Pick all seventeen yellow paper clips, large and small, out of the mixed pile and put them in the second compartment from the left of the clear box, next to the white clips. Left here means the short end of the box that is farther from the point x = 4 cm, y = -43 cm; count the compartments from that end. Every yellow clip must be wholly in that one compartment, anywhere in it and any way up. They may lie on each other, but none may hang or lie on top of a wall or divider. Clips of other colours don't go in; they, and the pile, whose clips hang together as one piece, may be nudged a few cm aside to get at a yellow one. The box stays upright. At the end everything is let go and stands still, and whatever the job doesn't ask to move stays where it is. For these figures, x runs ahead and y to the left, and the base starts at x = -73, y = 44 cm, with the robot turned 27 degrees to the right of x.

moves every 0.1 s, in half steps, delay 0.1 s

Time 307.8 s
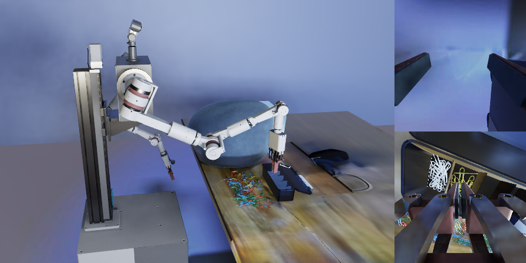C520 R595701672499600499544499410003e518658661 L460801852530595506519500402078e356687841 E500523

R498516500
R500524500
R500520500
R500506500500502500514
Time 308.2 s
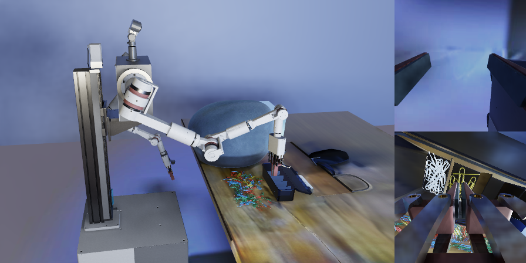C520 R595707672499600499544499410003e517660660 L460801852530595506519500402078e356687841 E500523

R500498500500502500511
R500452500
R498408500500500500495
R493436503501500496495
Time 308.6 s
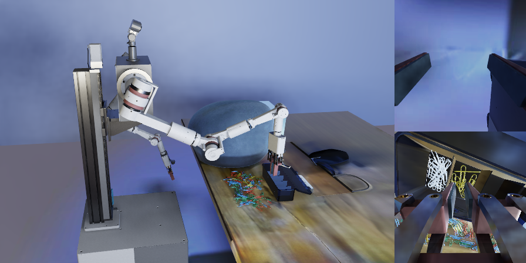C520 R594704672498600499544500410014e518659661 L460801852530595506519500402078e356687841 E500523

R481482505501500496495
R473500505
R473498505498502498500
R475496505
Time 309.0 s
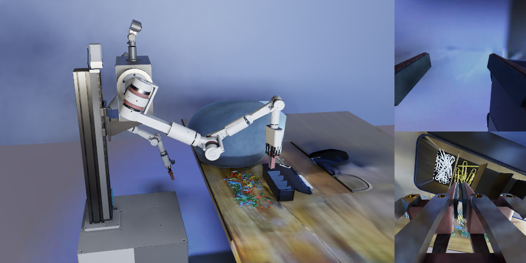C520 R590695673501600499543499410005e517660661 L460801852530595506519500402078e356687841 E500523

R475498505498500498500
R473498505499500496500
R479498504
R479502502498502498500
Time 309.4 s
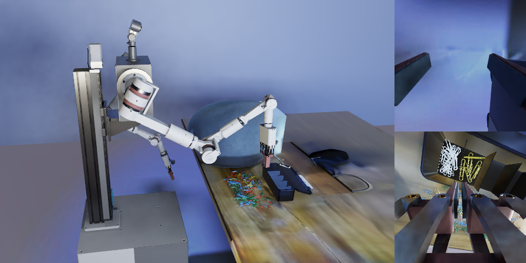C520 R585695674503600498543497410005e513665662 L460801852530595506519500402078e356687841 E500523

R475504502
R473506503498500498500
R473504503e477520512
R473504503498502498500e477520514
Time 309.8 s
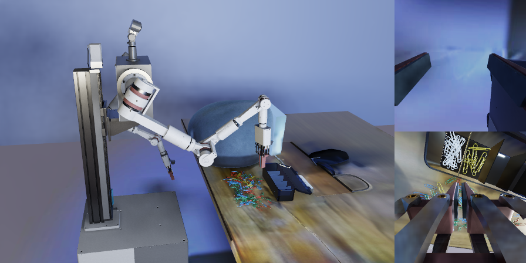C520 R579696675505600497542495409005e509669663 L460801852530595506519500402078e356687841 E500523

R475504505
R473504505499500496500
R479504502
R479506502
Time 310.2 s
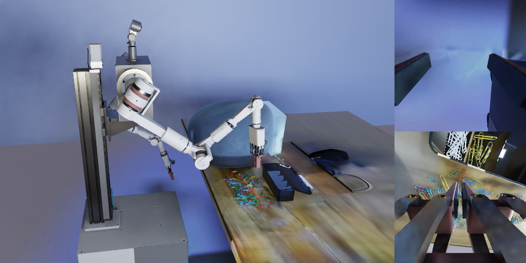C520 R574696675507600496541494409005e505673665 L460801852530595506519500402078e356687841 E500523

R475508502498502498500
R473508503
R473508503498502498500
R475508502
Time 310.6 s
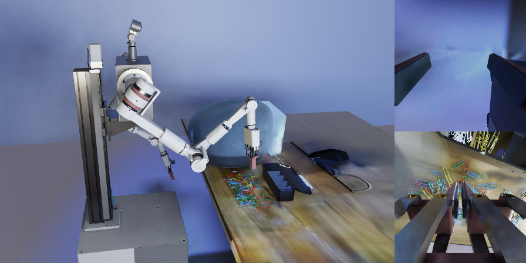C520 R568698676509600495540492409005e500677665 L460801852530595506519500402078e356687841 E500523

R473508501498500498500
R475508502499500496500
R479508502
R477508502498502498500
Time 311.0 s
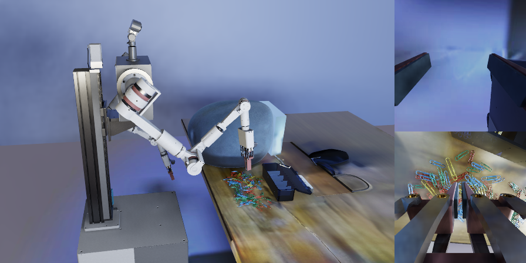C520 R564700676511599494540490409005e496680665 L460801852530595506519500402078e356687841 E500523

R475508502
R473508503498502498500
R473508501
R473508503498500498500
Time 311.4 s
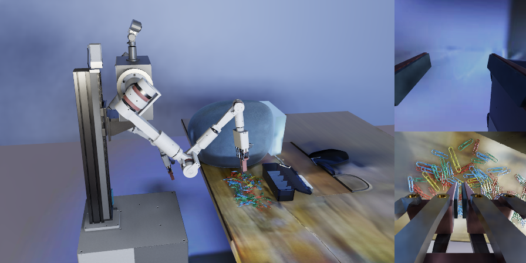C520 R559701676512599493538489408005e491683665 L460801852530595506519500402078e356687841 E500523

R473508503499500496500
R473508503
R484506501
R484506501498502498500
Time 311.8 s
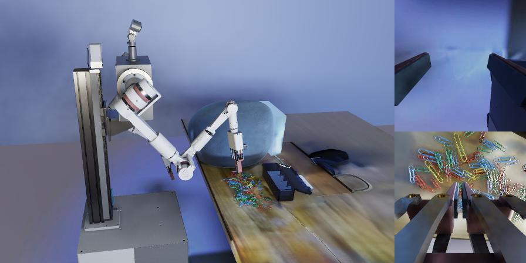C520 R553703677514599492538487408005e485687665 L460801852530595506519500402078e356687841 E500523

R479506502497502495500
R479506502499502496500
R480506500
R482506501498502498500
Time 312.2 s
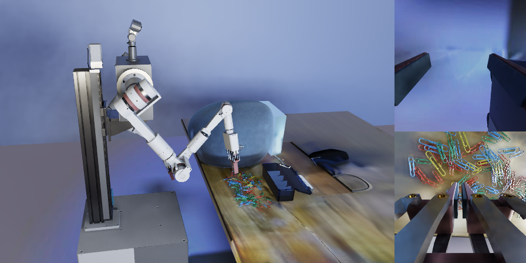C520 R548705677517598491536485408005e481689665 L460801852530595506519500402078e356687841 E500523

R484504501
R489502502498500498500
R492502501
R490504500499502496500e488508488
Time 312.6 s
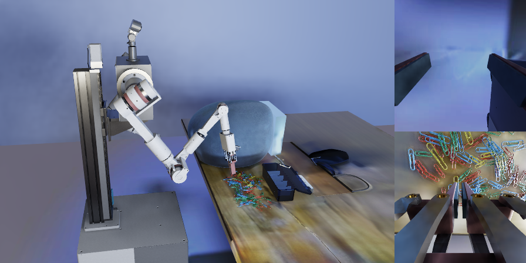C520 R545706677518598489535483408005e477691665 L460801852530595506519500402078e356687841 E500523

R490504500e486508487
R490504500498500498500
R492502501
R490502500498502498500
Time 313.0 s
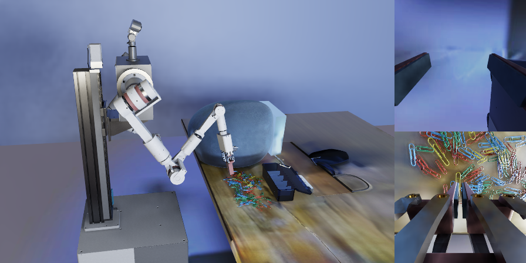C520 R543706678520597489534482408005e474692663 L460801852530595506519500402078e356687841 E500523

R492502501
R496500501
R500502502498500498500
R502506502
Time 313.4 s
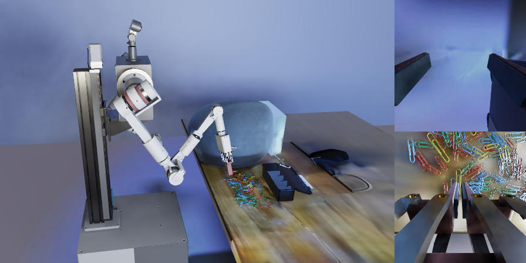C520 R542707678522597487533481408005e473693663 L460801852530595506519500402078e356687841 E500523

R500508502500502498500
R500506502
R502504502e503500492
R506504503e508498491
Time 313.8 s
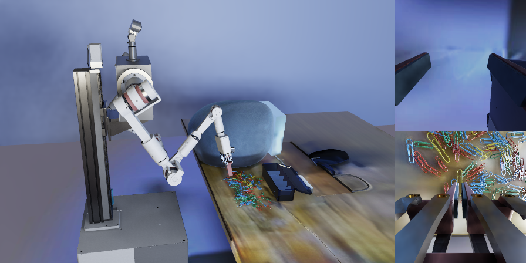C520 R542708678523596487532480407005e471694663 L460801852530595506519500402078e356687841 E500523

R508504501
R508504501500502500500
R504502501
hold
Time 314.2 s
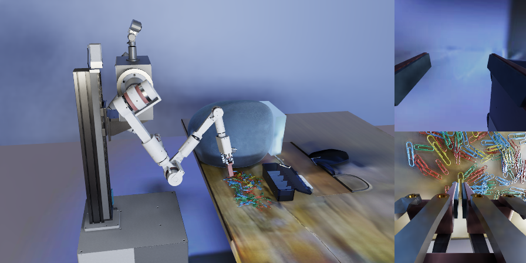C520 R543709679523596487531480407005e472694662 L460801852530595506519500402078e356687841 E500523

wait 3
R502500502510500510500
R501500504523500518500
R504498503529502520500
R502500502529502520500
